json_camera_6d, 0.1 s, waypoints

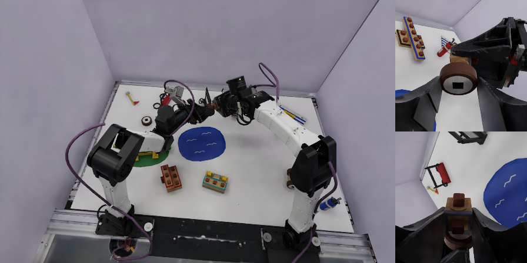R 85 -112 883, -20 -18 96, 40 88 25, 31. L 39 -88 869, 75 -57 32, 44 7 -90, 51. Camera 882, 3 -56 -83
{"right": {"position": [0.085, -0.112, 0.883], "rotation": [0.892, -0.439, 0.107, 0.404, 0.881, 0.246], "gripper": 0.031}, "left": {"position": [0.039, -0.088, 0.869], "rotation": [-0.490, -0.817, -0.305, 0.436, 0.074, -0.897], "gripper": 0.051}}

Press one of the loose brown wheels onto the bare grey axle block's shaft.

{"right": {"position": [0.085, -0.111, 0.883], "rotation": [0.890, -0.440, 0.118, 0.403, 0.882, 0.245], "gripper": 0.000}, "left": {"position": [0.036, -0.092, 0.867], "rotation": [-0.504, -0.809, -0.301, 0.417, 0.077, -0.905], "gripper": 0.011}}
